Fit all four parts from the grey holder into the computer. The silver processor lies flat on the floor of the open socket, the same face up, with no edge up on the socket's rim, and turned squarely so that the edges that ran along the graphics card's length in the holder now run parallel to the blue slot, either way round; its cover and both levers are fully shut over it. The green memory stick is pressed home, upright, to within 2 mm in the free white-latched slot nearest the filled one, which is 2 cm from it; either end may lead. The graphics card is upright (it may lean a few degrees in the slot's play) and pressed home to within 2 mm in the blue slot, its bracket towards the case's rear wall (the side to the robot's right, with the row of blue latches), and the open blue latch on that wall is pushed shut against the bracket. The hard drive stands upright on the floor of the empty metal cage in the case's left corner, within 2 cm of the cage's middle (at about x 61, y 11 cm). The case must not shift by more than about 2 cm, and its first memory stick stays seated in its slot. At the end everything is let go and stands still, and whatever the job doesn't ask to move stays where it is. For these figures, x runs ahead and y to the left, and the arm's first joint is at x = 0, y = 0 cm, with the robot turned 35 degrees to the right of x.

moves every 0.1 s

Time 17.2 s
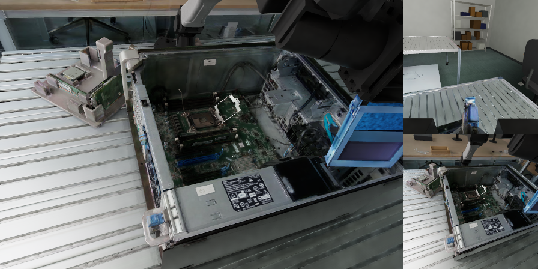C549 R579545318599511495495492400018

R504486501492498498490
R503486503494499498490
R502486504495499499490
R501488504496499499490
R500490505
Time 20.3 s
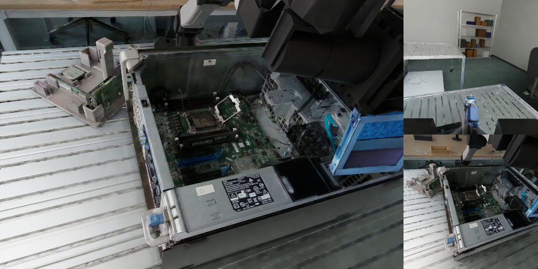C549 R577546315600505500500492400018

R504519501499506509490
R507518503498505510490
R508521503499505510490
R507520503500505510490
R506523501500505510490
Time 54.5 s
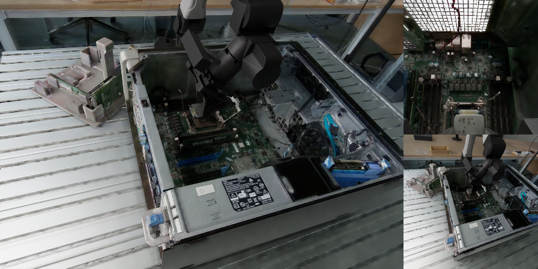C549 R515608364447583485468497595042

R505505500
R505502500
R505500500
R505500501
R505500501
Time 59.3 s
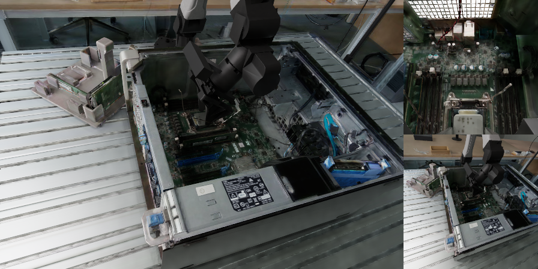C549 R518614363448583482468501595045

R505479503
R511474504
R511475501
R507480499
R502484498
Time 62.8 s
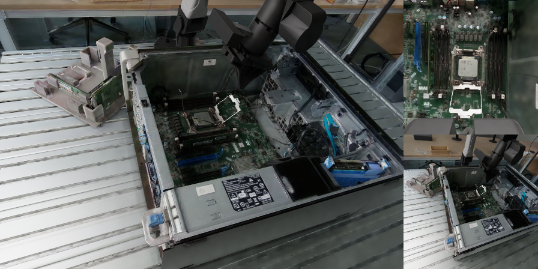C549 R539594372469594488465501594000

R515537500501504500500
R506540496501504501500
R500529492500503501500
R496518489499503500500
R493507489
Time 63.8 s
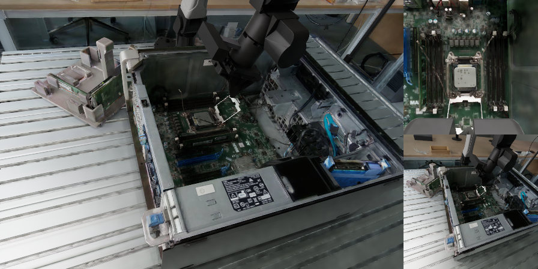C549 R533600370469595491469498595000

R484487489
R482488490
R481490489
R481492489498498500500
R481495488498498500500
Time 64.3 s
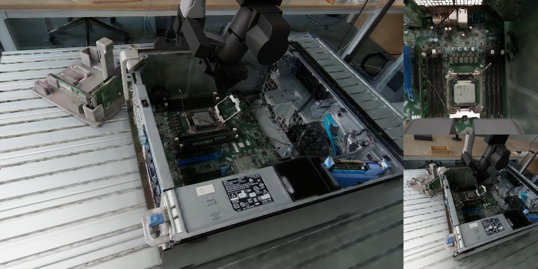C549 R524598368469595493470497595000

R481497488497498500500
R482501487496498501500
R482505485495498501500
R482511485495498502500
R480516486496498504500
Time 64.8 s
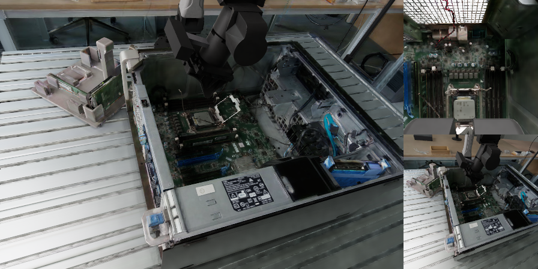C549 R517599365469595492469497595000

R481519486496498505500
R481522485495498507500
R483525486494499508500
R485526487495499509500
R489521487495499508500
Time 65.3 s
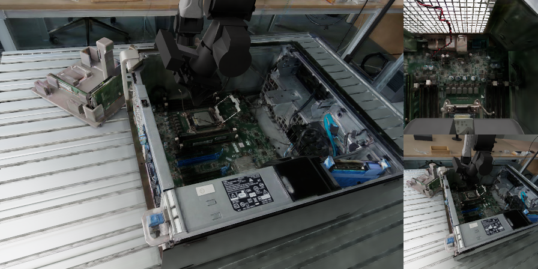C549 R511605364465593490468498595000

R491519487495500507500
R493521489496500506500
R494522492498500506500
R494520493499500505500
R496520493499500505500
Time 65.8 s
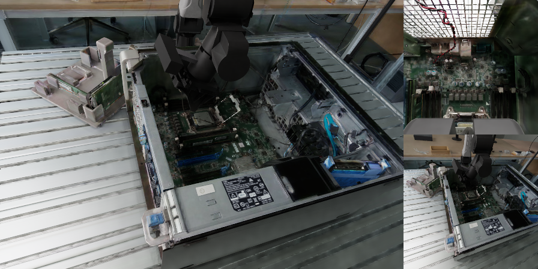C549 R510608362462591486468501595000

R497522495499500506500
R497524497500500506500
R496522497501501506500
R498520496500501505500
R499519496500501504500
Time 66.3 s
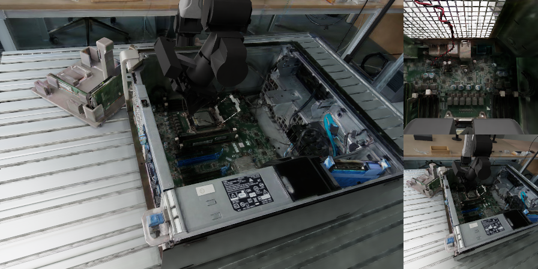C549 R509610362460591486468501595000

R500517497500500504500
R500517497500500504500
R500516498500500504500
R500516498501500504500
R500516498501500504500
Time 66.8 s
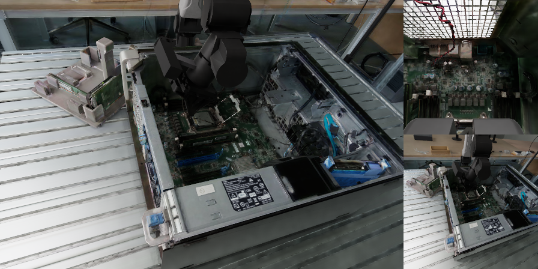C549 R509611361460590485468501595000

R500515498501500504500
R500513499
R499507499
R499502498
R500500498
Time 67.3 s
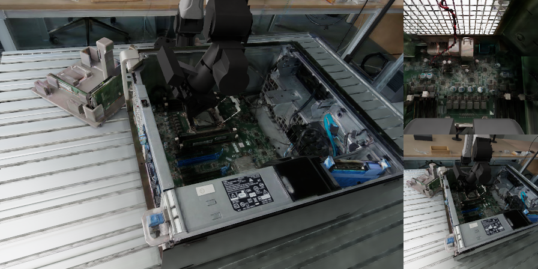C549 R509614361457589485467500595000

R500501500
hold
hold
R501489501501500498500
R501478500
R510461504501500496500
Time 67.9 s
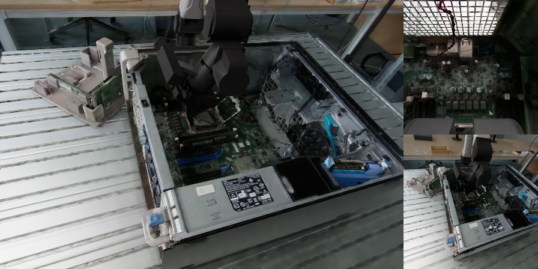C549 R509613361456589486468499595000

R519445506501499494500
R534441512501499491500
R546443520502499488500
R549454527503500488500
R547463529504502489500
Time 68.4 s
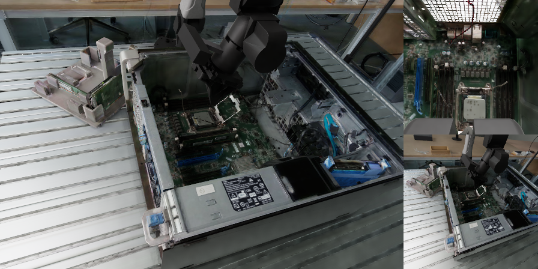C549 R523600363463592486465500594000

R538471526504503491500
R537478523503503492500
R538485521502503493500
R532489518502503494500
R530497515502503494500
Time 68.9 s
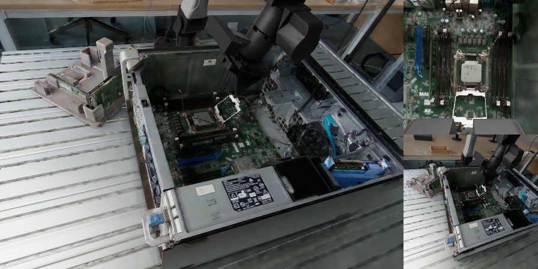C549 R537597370467594487465501594000

R525502510502504494500
R521505508502503495500
R515510508503502496500
R510512506502502496500
R507513504502502497500
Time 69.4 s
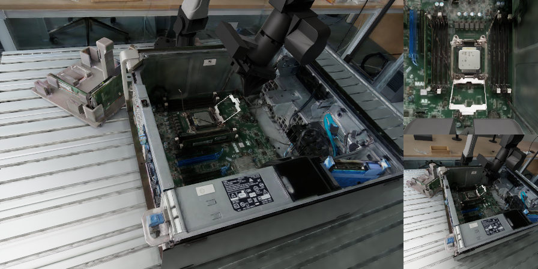C549 R542600372468594489467500594000

R507512503502501497500
R506509500501500496500
R504508500501500496500
R502507500501500496500
R501507499501500496500
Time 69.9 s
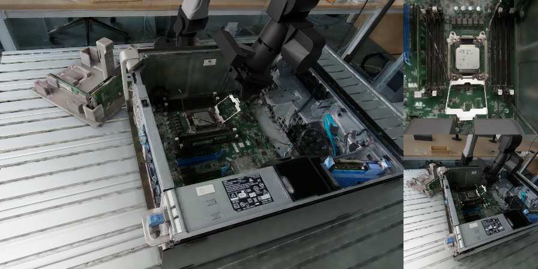C549 R542604372468594489468500595000

R500506499501500496500
R501503499501500497500
R501501499501500497500
R501499499501500497500
R501499500501500497500
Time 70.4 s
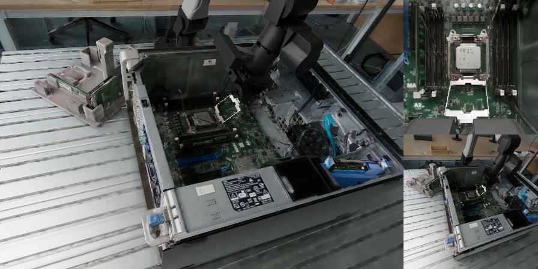C549 R543606372469594489468501595000

R501499501502500497500
R500499501502499497500
R495499499502500497500
R490499497501500497500
R486496496501499499500
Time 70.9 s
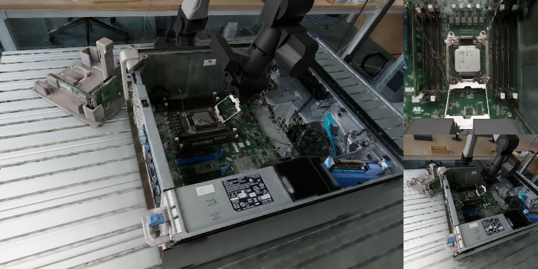C549 R541607372471595491469500595000

R486492496500498500500
R485486495498498502500
R480481493497499504500
R475477491496499505500
R470473490496500505500
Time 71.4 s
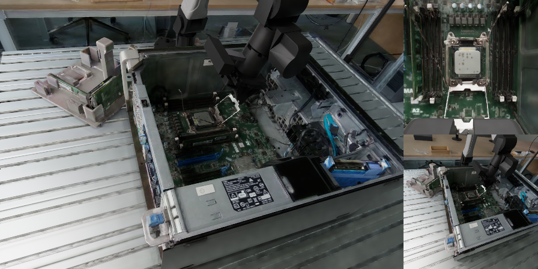C549 R539606371475596493468498595000

R467473488496500506500
R466475489496500506500
R467478489496499506500
R469480490496499506500
R472480492496498504500
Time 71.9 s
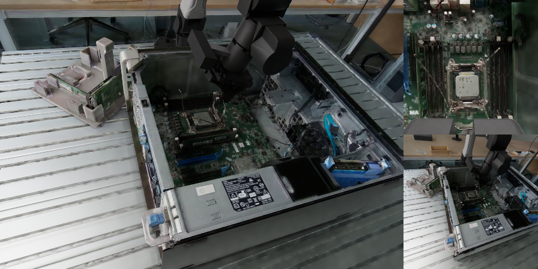C549 R529603368471596494470498595000

R475480492496497503500
R476481491496497502500
R476482490495497502500
R477485489494497503500
R477488488493497503500
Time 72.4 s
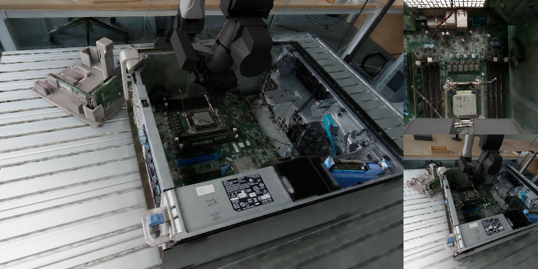C549 R521603366470595495470496595000

R478492488493497504500
R476497489493497505500
R477502489493497506500
R477505489493497508500
R479507489493498509500
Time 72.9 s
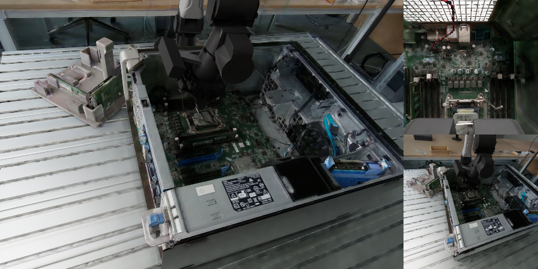C549 R515607363468595493469497595000

R481507489493498510500
R483503490493499509500
R485503490494499508500
R486504491494500508500
R486504491495500508500
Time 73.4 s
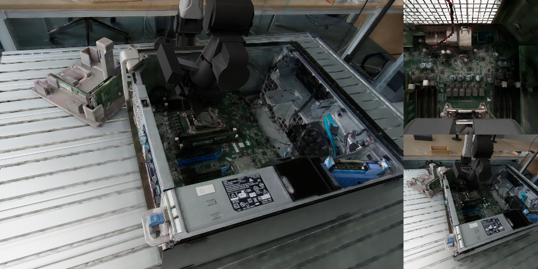C549 R513612363465593490468499595000

R487502491495500508500
R488502491496500508500
R489504492496500508500
R489506492495500509500
R489503492495500509500
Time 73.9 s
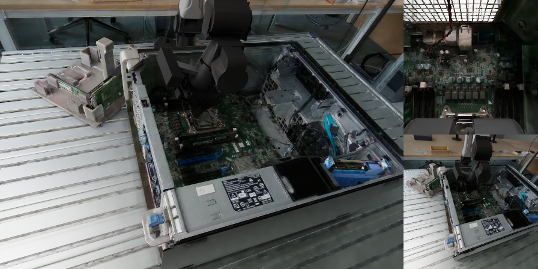C549 R512614363464593489468499595000

R490503492496500508500
R490504492496500508500
R491505493496501507500
R490504492496501507500
R490504493496501507500
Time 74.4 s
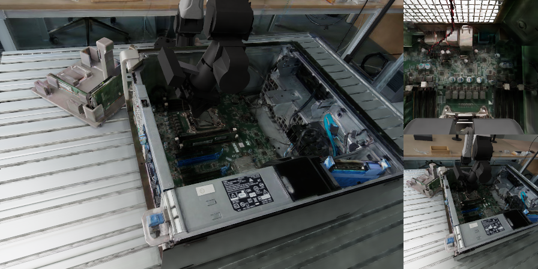C549 R512614363463592488467499594000

R490504493496501507500
R490504493496501507500
R490504493496501507500
R490504493496501507500
R490504493496501507500
R500499496496501507500
R509494500496501508500
R507494500496502507500
R508489501497502505500
R505484503498502504500
R500476502499502504500
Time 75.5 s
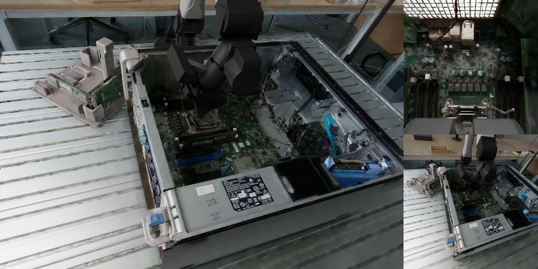C549 R515613363459590486467499595000

R499468500499501503500
R493466495498501503500
R487468494497501503500
R487475498498501503500
R489478500498500503500
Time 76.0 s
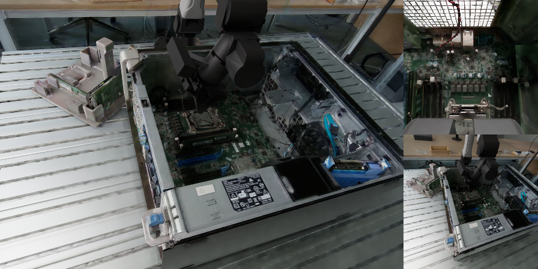C549 R514609363458590488469498595000

R493479499497499502500
R496479498497499502500
R496479497496499502500
R496479497496499502500
R497481497496499502500
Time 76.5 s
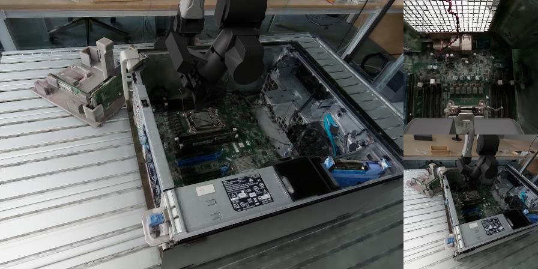C549 R513606362457589487469499595000

R498486497
R499494499
hold
R500503502
R501503501
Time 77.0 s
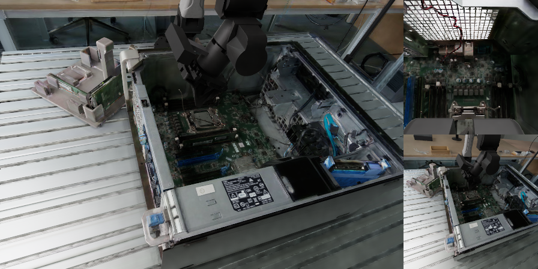C549 R512603362456589485468501595000

R501503501
R501503501
R500503501
R500502500
R500503501
R500502501
R500503501
R500502500
R501502501
R501502501
R500502500
R500502500
R500502500
R497508499
R493514498
R492520497
R492522495
R495518493
R498517492
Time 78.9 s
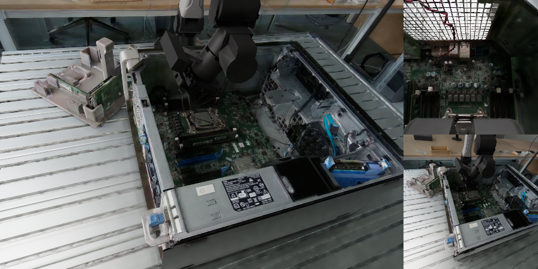C549 R510608362456589486468500595000

R500516493
R500517495
R499516496
R499516496
R500516496
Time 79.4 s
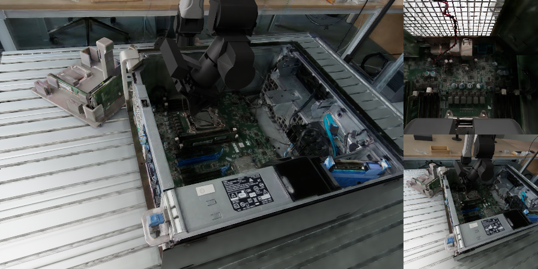C549 R510611362456589485468500595000

R500514497
R500512497
R500509497
R500508497
R499507498
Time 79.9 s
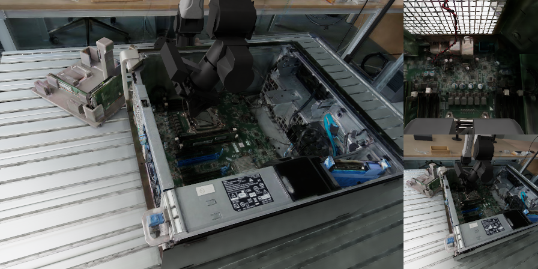C549 R510613361456588484468501595000

R499507498
R499506499
R499505499
R499504500
R499494499
R499484499
R500481500505496500500
R500478501510492502500
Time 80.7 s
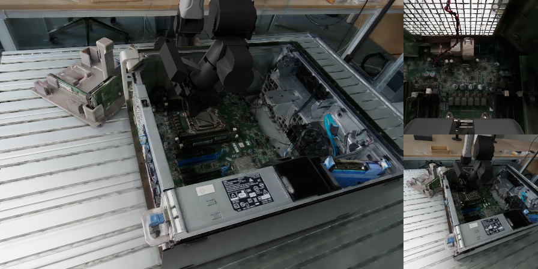C549 R510612361456589485466499594000

R501478501513489503500
R501482506516488504500
R500484511518487505500
R500483513519486505500
R494476511518483505500
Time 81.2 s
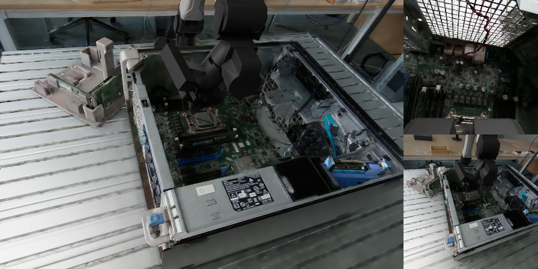C549 R510607360454589493454483587000

R488469510517479504500
R481470508516476504500
R477475507517475503500
R472483505517475503500
R471488503516474503500
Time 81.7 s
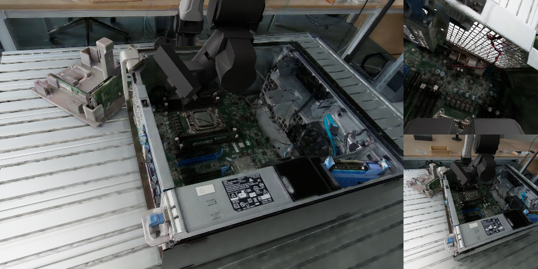C549 R503601361453588496433468567000

R474493504516473503500
R478495505515473503500
R486496503510480502500
R490498506509481502500
R493499508509481502500
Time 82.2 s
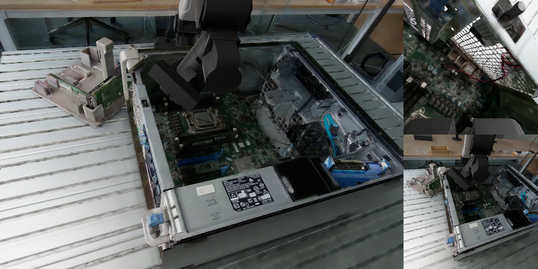C549 R497601363453588498419458541000

R494498509508483502500
R497495507507483502500
R500493505506482502500
R501491504505484501500
R505490504506482501500
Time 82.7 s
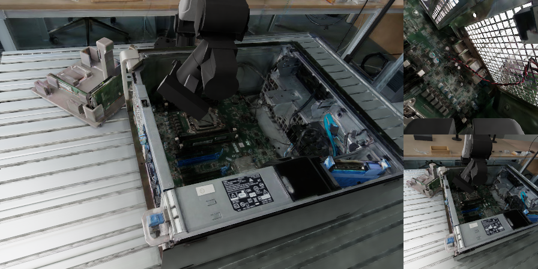C549 R495603365452588500414453520000

R508490506508480501500
R508490506506484501500
R505490506504489501500
R502491505502494500500
R501491505501497500500
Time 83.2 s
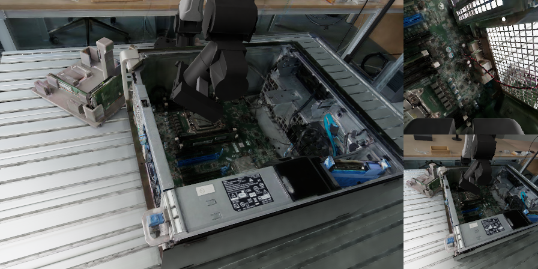C549 R497602366452588498412452505000

R502491505
R502491505
R502491505
R502492504
R502492503
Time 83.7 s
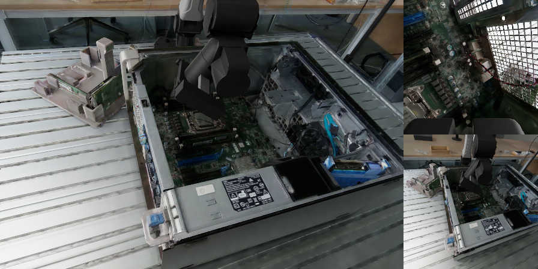C549 R497601366452588497412452504000

R501495502
hold
hold
hold
R507499502
R513498504
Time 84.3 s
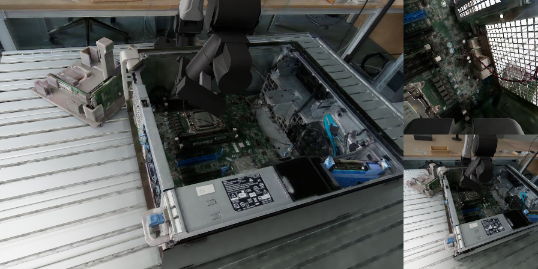C549 R498600367452588497412452503000

R519496506
R521495507
R522496507498503500500
R522497506497504499500
R523499505496504499500
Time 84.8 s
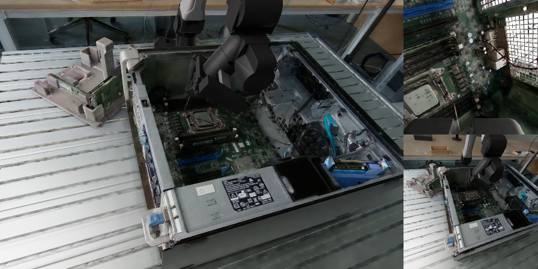C549 R506600370451587498413451498000

R523501504496505499500
R522506503497505499500
R521510503497505499500
R519515502498505498500
R518520503499505499500
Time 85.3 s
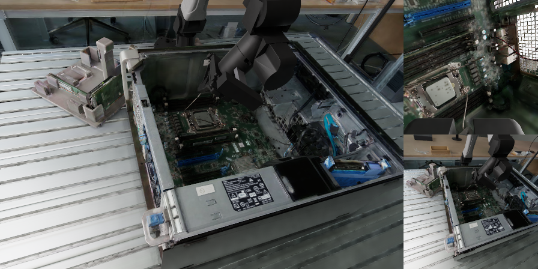C549 R513600372451587495413451500000

R516525503500505499500
R516529502500505499500
R515533501501504499500
R514536499500504499500
R512536497500504498500
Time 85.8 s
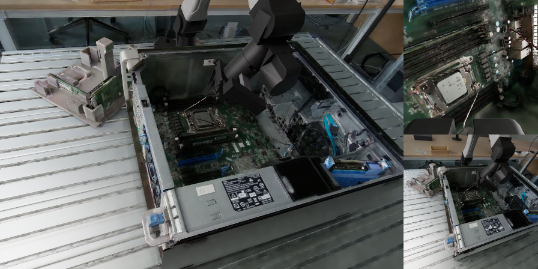C549 R517605375450586496413450500000

R511534496499504498500
R509531494499504498500
R508529494499504498500
R507526495499503498500
R507524496499503498500
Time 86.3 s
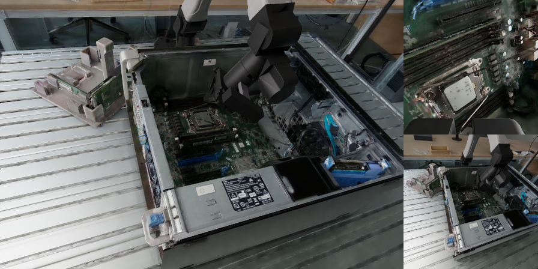C549 R518610375450587496413450501000

R506520497499503498500
R505517498500503498500
R504508499500503499500
R504500499500503499500
R503488492496509498500
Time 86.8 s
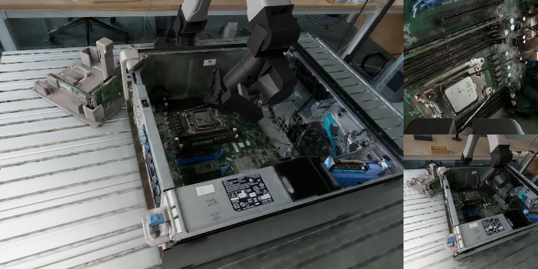C549 R518610375450587497413450501000

R502476484492515498500
R502470470489519497500
R501472462488521497500
R497482467492519498500
R496497472496518500500
